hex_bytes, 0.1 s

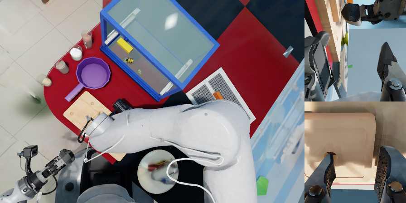R -5 810 -33, -1 100 0, 76 1 -65, 42. L -141 788 -126, 77 -1 63, 0 -100 -1, 46. Camera 846, 22 97 11, 97 -22 0

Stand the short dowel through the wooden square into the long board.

8028047BB800800800A6B8008008008008008009D8
